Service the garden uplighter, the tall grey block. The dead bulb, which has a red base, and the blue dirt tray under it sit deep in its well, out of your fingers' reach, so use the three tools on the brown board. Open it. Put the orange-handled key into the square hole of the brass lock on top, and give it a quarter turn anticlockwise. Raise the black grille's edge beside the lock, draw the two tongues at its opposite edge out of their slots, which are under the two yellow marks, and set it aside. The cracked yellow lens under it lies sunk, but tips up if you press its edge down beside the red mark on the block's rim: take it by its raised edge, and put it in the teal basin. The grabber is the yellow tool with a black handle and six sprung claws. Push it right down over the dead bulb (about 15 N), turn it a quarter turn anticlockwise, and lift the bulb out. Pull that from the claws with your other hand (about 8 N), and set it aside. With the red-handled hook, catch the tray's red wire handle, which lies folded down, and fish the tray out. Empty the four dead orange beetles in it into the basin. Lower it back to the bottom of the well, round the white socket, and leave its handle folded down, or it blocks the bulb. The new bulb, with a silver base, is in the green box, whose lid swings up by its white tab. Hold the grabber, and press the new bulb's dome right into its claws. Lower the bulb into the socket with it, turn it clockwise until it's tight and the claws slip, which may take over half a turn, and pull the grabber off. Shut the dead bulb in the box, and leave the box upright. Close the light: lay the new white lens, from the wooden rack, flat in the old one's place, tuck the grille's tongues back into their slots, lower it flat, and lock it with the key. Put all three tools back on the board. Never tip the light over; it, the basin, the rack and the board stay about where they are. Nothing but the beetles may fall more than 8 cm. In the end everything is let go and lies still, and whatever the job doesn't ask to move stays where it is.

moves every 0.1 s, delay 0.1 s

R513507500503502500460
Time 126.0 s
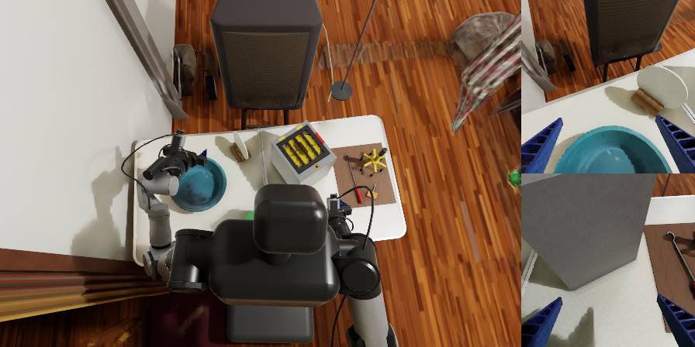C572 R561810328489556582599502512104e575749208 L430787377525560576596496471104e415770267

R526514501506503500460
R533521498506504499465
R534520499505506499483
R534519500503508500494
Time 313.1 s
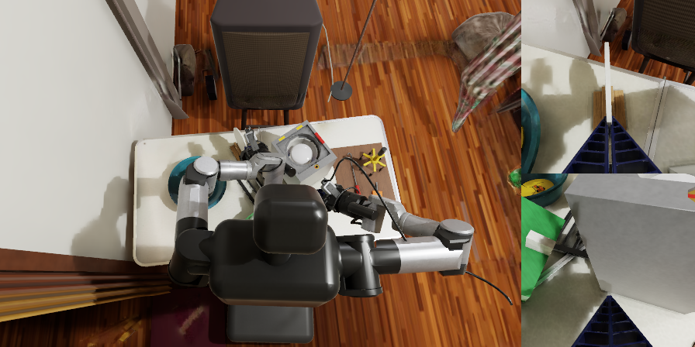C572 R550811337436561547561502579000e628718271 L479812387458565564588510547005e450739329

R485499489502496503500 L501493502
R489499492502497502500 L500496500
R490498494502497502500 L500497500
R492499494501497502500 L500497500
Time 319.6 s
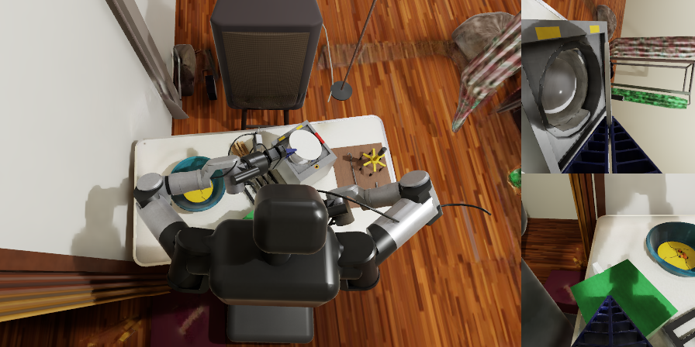C572 R499795299410540484483500598000e612718308 L530776368577540550534408520005e411741316

R502499501e504501495
hold
hold
hold
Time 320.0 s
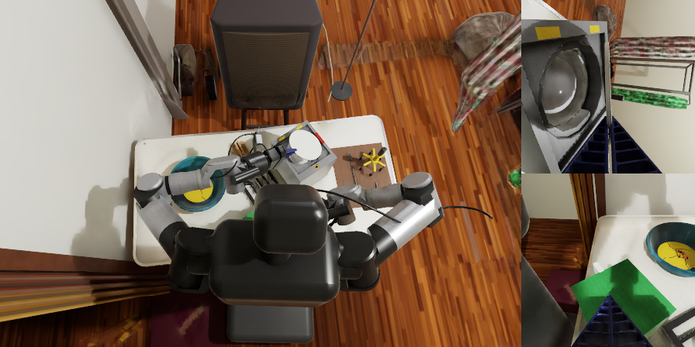C572 R500794299410540484482500598000e615718304 L530776368577540550534408520005e411741316

R514505504500506500500
R528509507501511500500
R532511505500512499500
R530510506500512500540
R531511507500513500540
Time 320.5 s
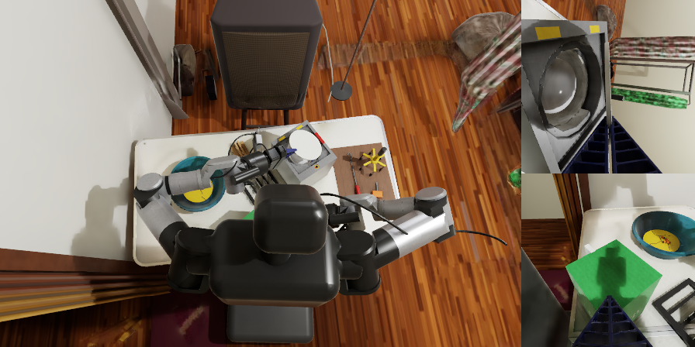C572 R511798302409541497496498600005e621718293 L530776368577540550534408520005e411741316

R531512507499513500540
R531511507499512500525
R533513508500513500512
R531512508500512500500
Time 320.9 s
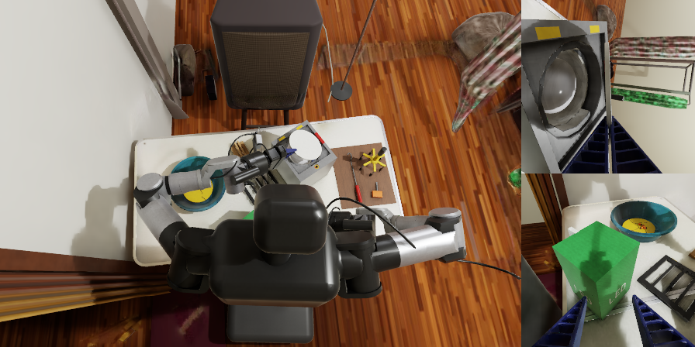C572 R523802304409540514514498599052e627718279 L530776368577540550534408520005e411741316

R531512507500512499500
R533512509500513499500e504499475
R531512507499512500500
R532512508500512500500 L500505500
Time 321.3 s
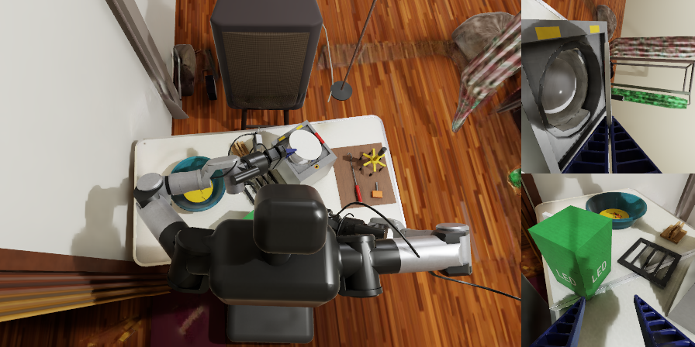C572 R536806307413540530532498595054e628718269 L530776368577540550534408520005e411741315

R533513508500513500500 L500510500
R531513507500512499500 L499513500
R531512507500512499500 L498512500
R532512508500513500500 L498512500
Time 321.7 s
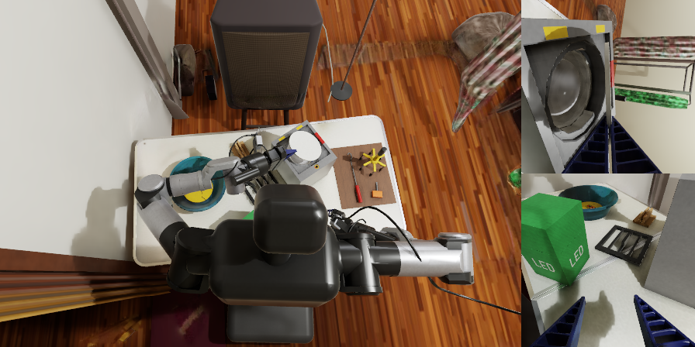C572 R550811310420540545548498588054e628718264 L531779368577539550534408520005e412743315

R531512506500512500500 L499511500
R531512506500511500500 L499511499
R533512508500512500500 L499512499
R531512507500512500500 L498512500
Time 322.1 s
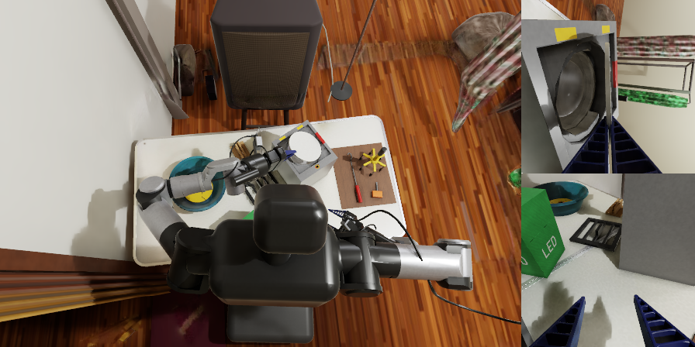C572 R565816313431540560565498576054e628720260 L531782368578538550533408519005e412744314

R531512507500512500500 L497511500
R500500500500500500500 L500500500500500500496
R500500500500500500500 L500500500
R505500504500503501500
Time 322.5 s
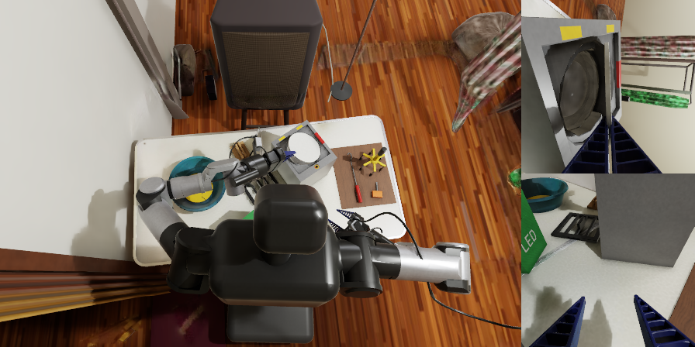C572 R570818314435539565570498571054e628722258 L530782368578539550533408520005e412745313

R505503500
hold
hold
R514505504500506500500 L499501500
R528510508500511500500 L499501499
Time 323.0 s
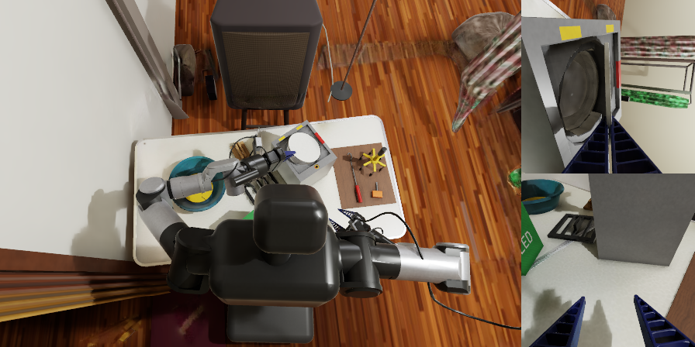C572 R573819315438539568574499568054e627723257 L530782368578539550533408519005e412745313

R530511507500511500500 L498501499499499500496
R530511508500512500500 L498500499
R532512509500513500500 L498499498499499499496
R528510508500511500500 L497500498
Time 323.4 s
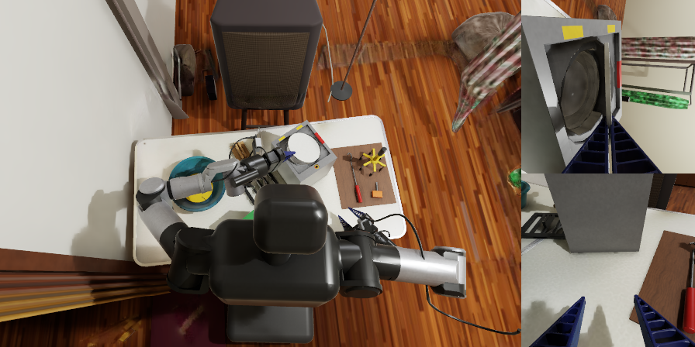C572 R584823318449539577583499555054e626726255 L530782368577539550533408521005e412745313

R528510508501511500500 L497500499
R531512509501513501500 L499500500
R528511507500511500500
R528510507500510500500
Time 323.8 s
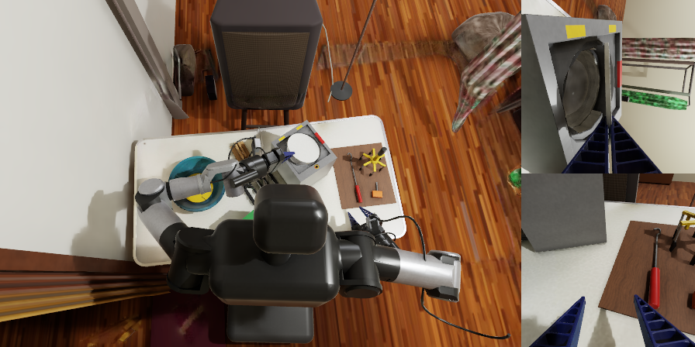C572 R597828321463538585592499540054e625731252 L529782367577539550532408521005e411745312

R531511509500512500500
R529511508500511500500
R529511508501511500500e493513491
R532511509501513500500e492515491
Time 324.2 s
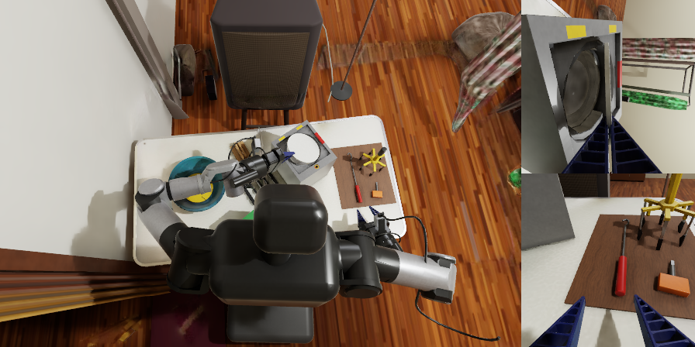C572 R610832324479538590597500523054e622736251 L529783368577539550532408521005e411745312

R530510507500512500500
R526510508500511500500
R523510509500511500500
R519508510500509500500
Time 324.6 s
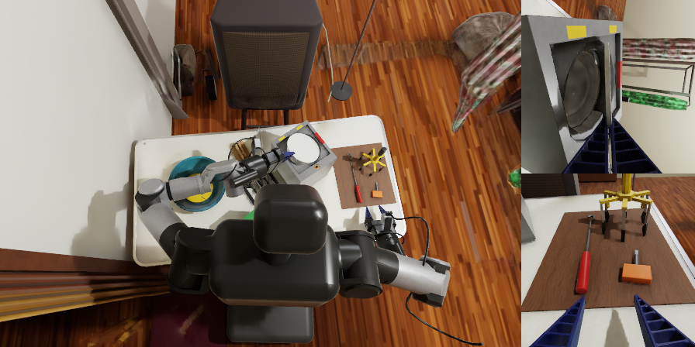C572 R621836326493538592600500507054e620740249 L529783368577539551532408521005e411745312

R514505507500506500500
R509504509501505500500
R505505510500505500500
R503504510500504500500
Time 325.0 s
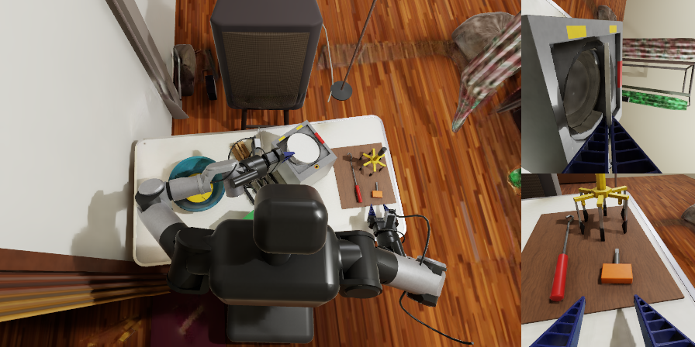C572 R626839329502538593600500498054e618744249 L529783368577539551532408521005e411745312

R502502508501503500500
R502503507
R503503506500502500500
R502502506500503500500
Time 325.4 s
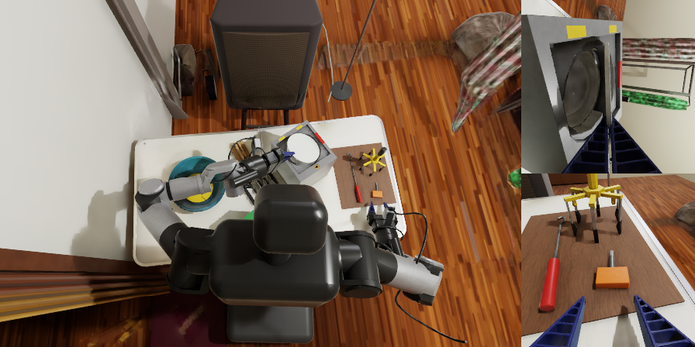C572 R628840331506537593600500493054e617746250 L529783368577539550532408521005e411745312

R501502506
R500502506500502500500
R501501504
R499500502
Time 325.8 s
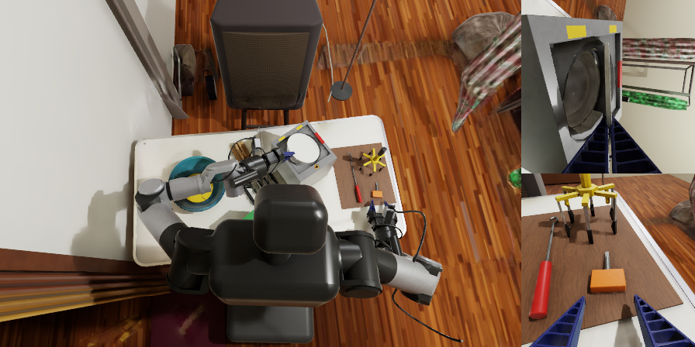C572 R629841333510537592599499490054e617747250 L529783368577539550532408521005e411746312

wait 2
L500502501
L500505501
L500508501
L500509501
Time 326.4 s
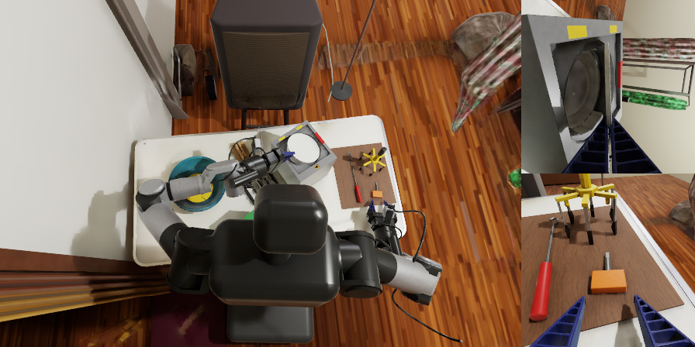C572 R629841333510537592599500490054e616747250 L530783368577538551532408521005e412746312

L500508500500500501514
L498508500
L497507498
L496507497500500500493
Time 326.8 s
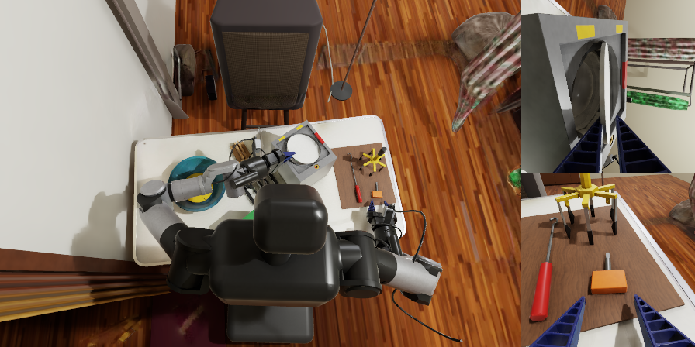C572 R628841333510537592599500490054e616747250 L529786368577539551533408521018e412747311

L494505496500500500492
L491504495
L490501495
L491501494
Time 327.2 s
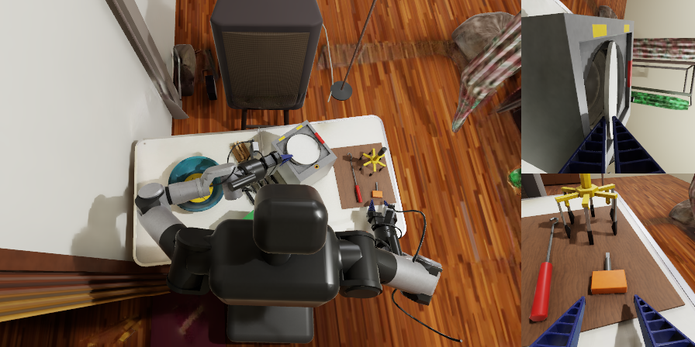C572 R628841333510537592599500490054e616747250 L527787366577539551532408521009e410748309

L487493492
L483486488
L481482487
L480481485
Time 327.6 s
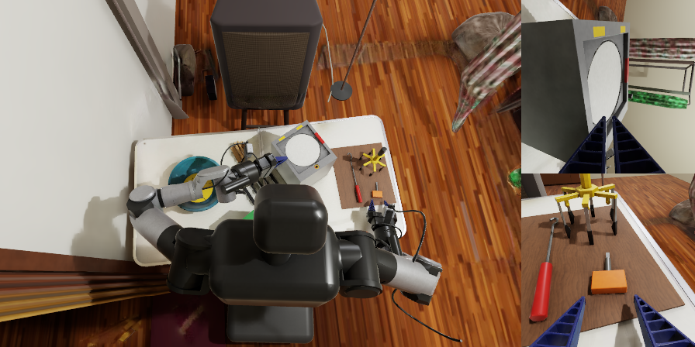C572 R628841333510537592599500490054e616747250 L520782362577538551532408521009e404744305

L488489491
L497498497
hold
hold
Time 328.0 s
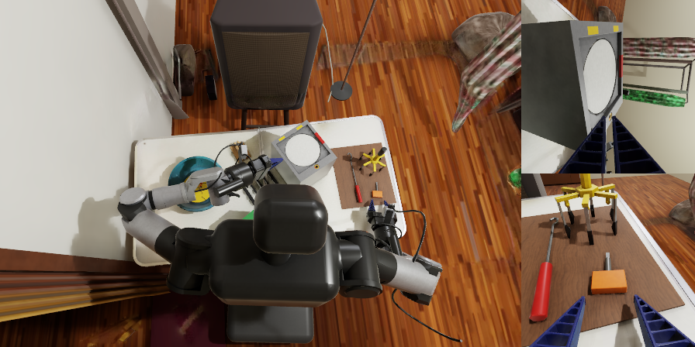C572 R628841333510537592599500490054e616747250 L517779360577538551532408520009e400739304

L496504499497502507500
L494506498494505515500
L493503500497508517540
L492503500499510516540
L489507501500511516540
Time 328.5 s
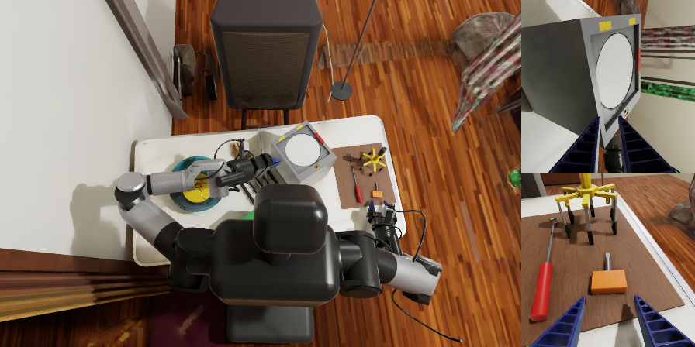C572 R628841333510537592599500490054e616747250 L515781358572556541551417522032e401725313

L489507502502512514531
L488509502504513512518
L487511503505514511506
L486512503506514509500
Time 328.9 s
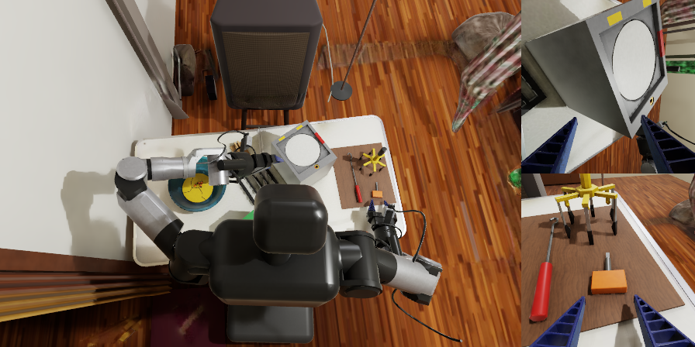C572 R628841333510537592599500490054e616747250 L511785357567568530569428507072e405710319

L486513503507514507500e505487503
L485517501507515507500e502495502
L486518501508515506500
R500504509 L486520500508514505500
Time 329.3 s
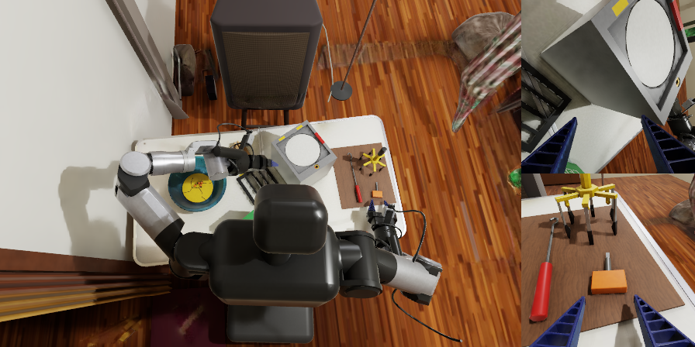C572 R628841333510537592599500490054e616747251 L506791357566572522575436481072e407706321

R500507517 L485523499508514505500
R501506518 L484526498508514505500
R502505513 L484527498508514504500
R501505511 L484529497509513504500
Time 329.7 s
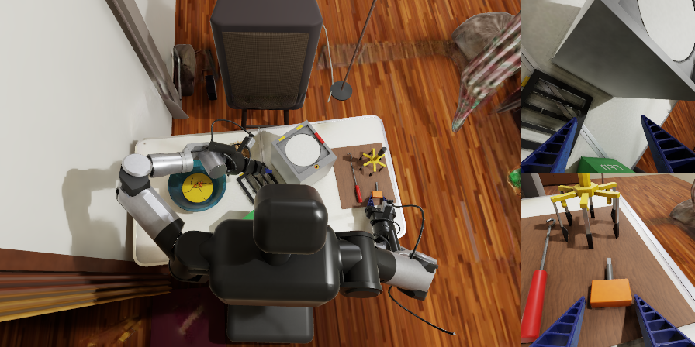C572 R629843339510537592599500490054e615750254 L501800356566573516571446455072e406711320

R501505511 L483531496509513505500
R501503507500499500460 L484532495509512506500
R501501502500499500460 L485533496510511506500
R501501499500500500460 L490523497506507504500
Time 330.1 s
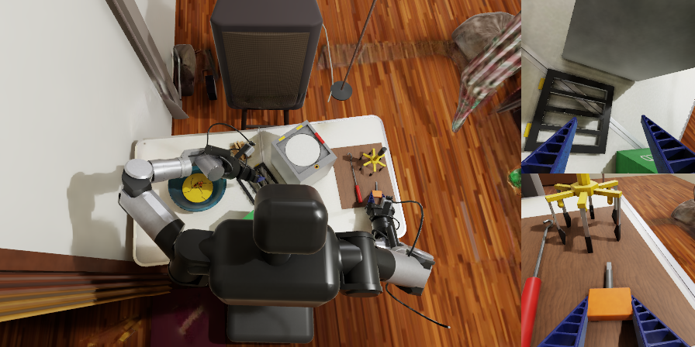C572 R629845343509537592600500491044e614752257 L494815354563576514562461432072e406718319

R501501499500500500460 L490524496506506505500
R501501499500500500460 L488530497510509507500
L490524495506506506500
L493520498507504506500e499517495
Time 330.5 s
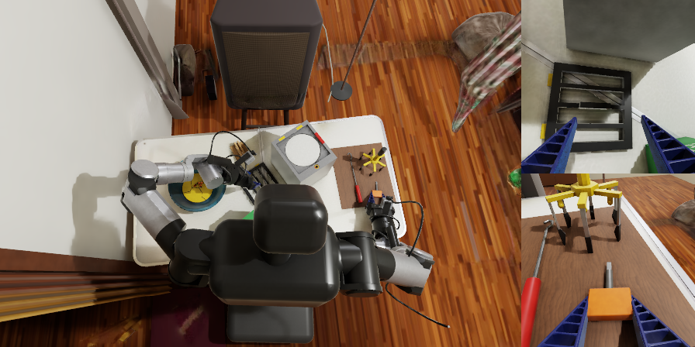C572 R629845343509537593600500491044e614752257 L490824353560579516558472423072e407722319

L494521499509505508500e497525490
L497521495507503507500
R501494499 L501514499505501504500
R501490499 L503511500503501503500
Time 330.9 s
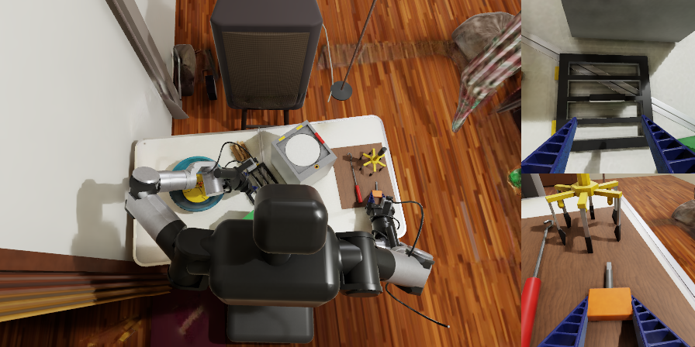C572 R629844343509537592600500491044e614752257 L488832353553582523555487418072e406730317

R500487500 L502508503503501503500
R499490500 L501507503502500502500
R500491500 L500506502502500502500
R501492500 L500506501
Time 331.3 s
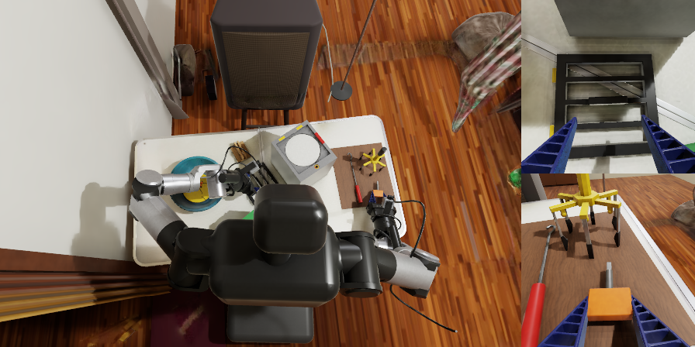C572 R629840343509537592600500490044e617748255 L490835353550583526555493417072e408735316

R501492501 L500505501501500502500
R500493501 L500505502502500502500
R500493501 L500505502502500502500
R500495500 L499504501
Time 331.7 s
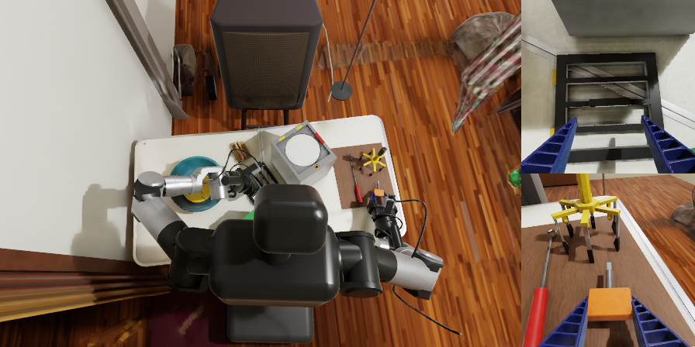C572 R629838343509537592600500490044e618746254 L490837353549583527554495416072e408737315

R501497500 L499501501
R501498500
R501498501
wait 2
R500498501
R500498501
hold
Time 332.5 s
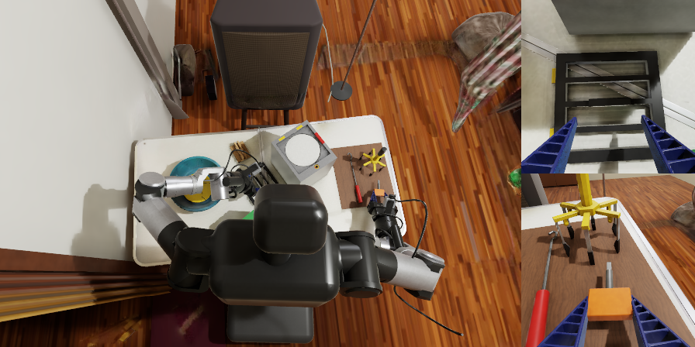C572 R629837343509537592600500490044e618745254 L490837353548583527554496416072e409738315

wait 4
L504509502501499501500
L509517504502499502500
L511517502
L507513504
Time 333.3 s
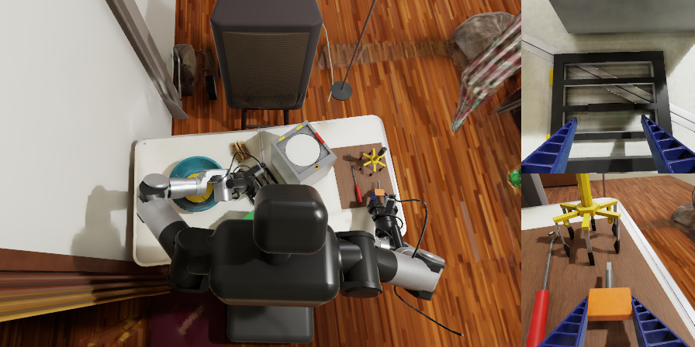C572 R629837343509537592600500491044e618745254 L492842354546584529555499417072e412742315

L506511505
L507511503
L505507501500500501460
L502503499500500501460
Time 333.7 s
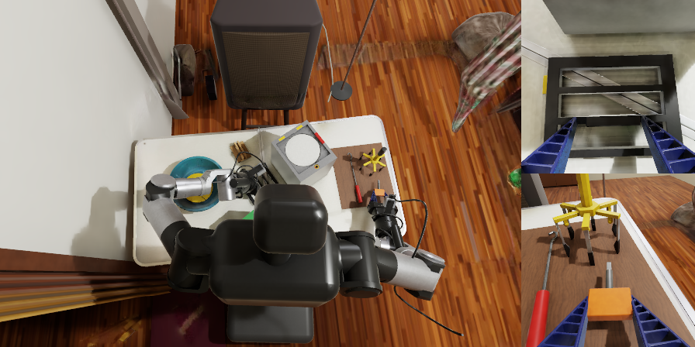C572 R629837343509537592600500491044e618745254 L494846356546584530556499417058e415745316

L501500499500501500460
L501500498500501500460
L501501499500500500460
L501501499500500500460
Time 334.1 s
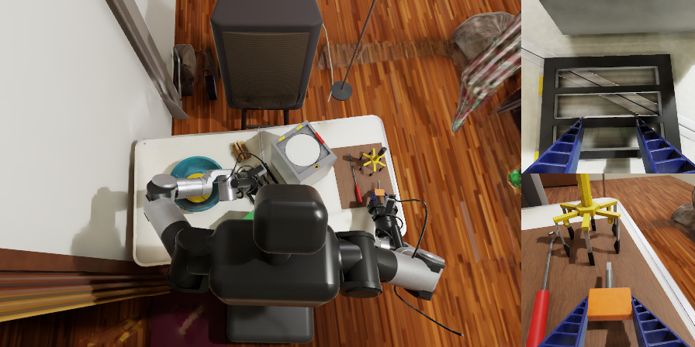C572 R629837343509537592600500491044e618745254 L495846356546584530555500417054e416745316

L501485499
L501470499
L504476501
L505491500
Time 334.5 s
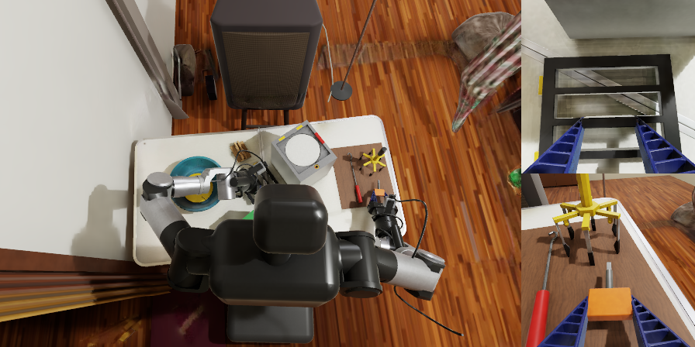C572 R629837343509537592600500491044e618745254 L494840356545584530556500417054e413742316

L502499498
L501500499
L501500499
L502499499
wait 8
L500478497502498500490
L500456495504497500490
L502444493504498498490
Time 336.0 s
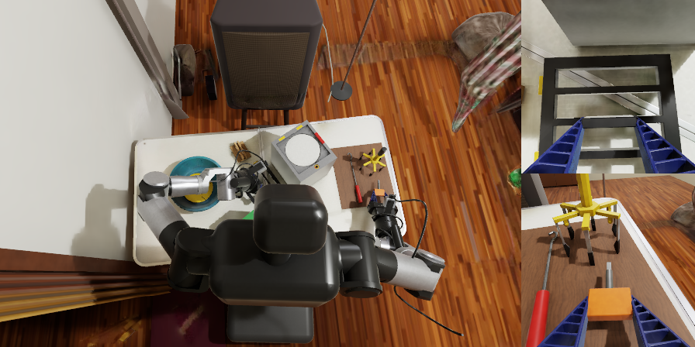C572 R629837343509537592600500491044e618745254 L494833355544584532557501418054e411739316

L503442491503498498490
L503441491503499498490
L504441492503500498490
L505442496502500498490
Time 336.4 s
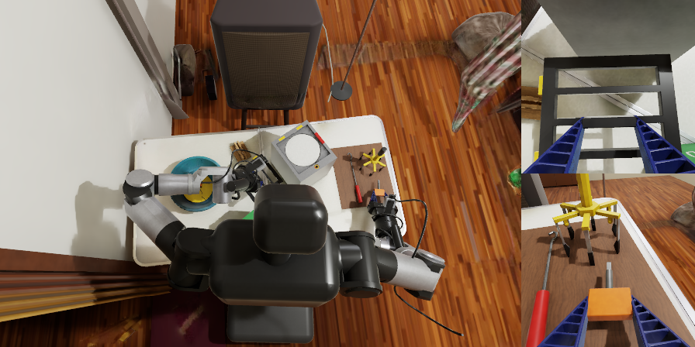C572 R629837343509537592600500491044e618745254 L494810352545581537560503420054e404728315

L509442499501500497490
L518445507501501497490
L526449514500501496490
L530464518500501496490e518493517
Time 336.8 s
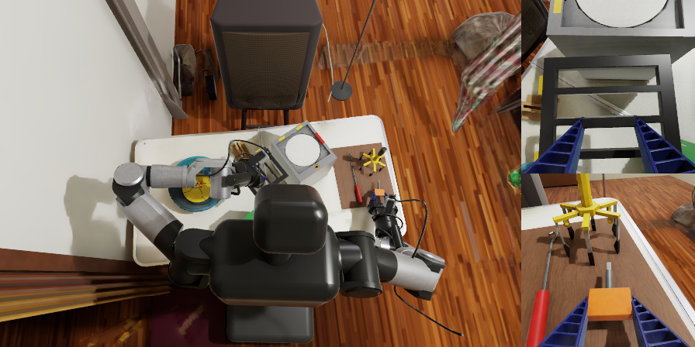C572 R629837343509537592600500491044e618745254 L500787351548580536560500420054e404717318

L528477521e521502517
L527484518500501498490
L518488514
L519493514500500499490
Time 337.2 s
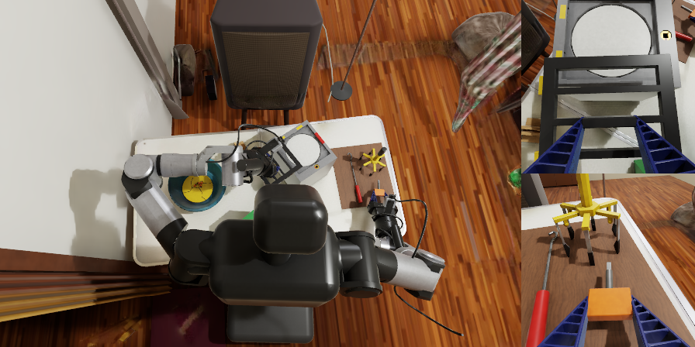C572 R629837343509537592600500491044e618745254 L511778357552578535558498418054e412715324

L526494517499500499490
L531492520499500498490
L519495515
L519497514500500499490
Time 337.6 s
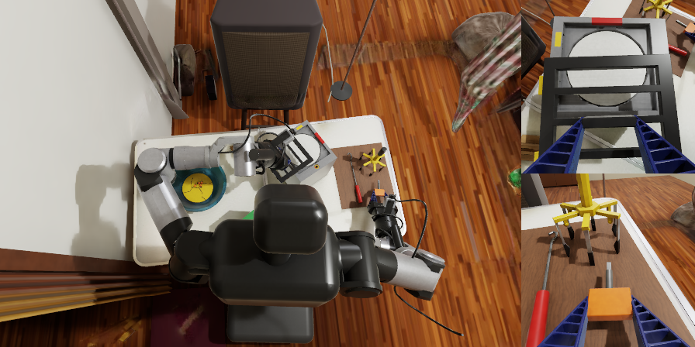C572 R629837343509537592600500491044e618745254 L523775363554578533557495418054e423716330

L526499517499501499490
L529499518499501498490
L520500515
L514504511499499499490
